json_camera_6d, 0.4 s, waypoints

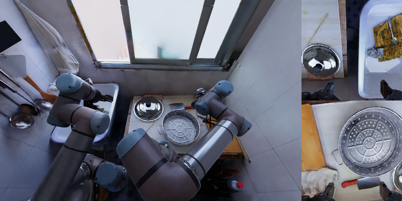R 354 59 820, 1 39 92, -99 -11 6, 88. L -293 2 712, 3 21 98, -100 -2 3, 88. Camera 945, -1 -63 -77
{"right": {"position": [0.354, 0.059, 0.820], "rotation": [-0.126, 0.916, -0.382, -0.992, -0.111, 0.060], "gripper": 0.088}, "left": {"position": [-0.293, 0.002, 0.712], "rotation": [-0.026, 0.978, -0.208, -0.999, -0.020, 0.030], "gripper": 0.088}}

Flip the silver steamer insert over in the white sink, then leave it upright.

{"right": {"position": [0.408, 0.191, 0.921], "rotation": [-0.180, 0.787, -0.590, -0.980, -0.196, 0.037], "gripper": 0.088}, "left": {"position": [-0.293, 0.002, 0.712], "rotation": [-0.026, 0.978, -0.208, -0.999, -0.020, 0.030], "gripper": 0.088}}
